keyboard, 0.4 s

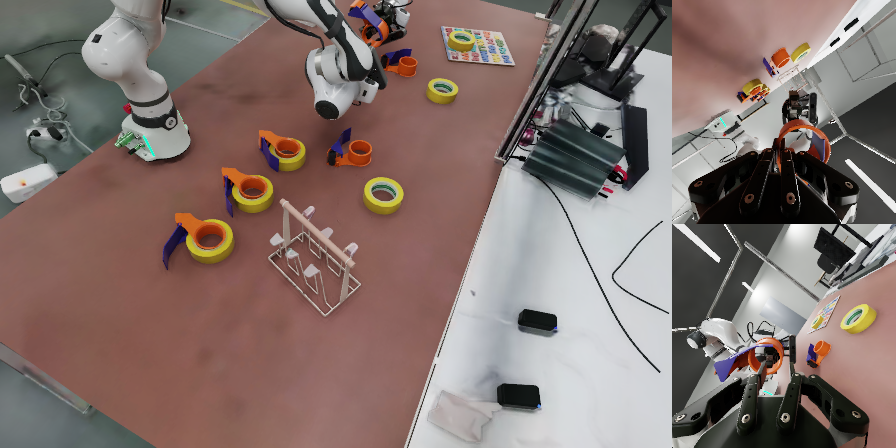R 152 644 1177, 42 0 91, 50 83 -23, 41. L 147 638 1274, -41 0 -91, 75 -56 -34, 8. Camera 873, 5 80 60, 100 -6 0

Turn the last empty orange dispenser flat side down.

R> d10 f2 w29 i2 q1 j4 L> x7
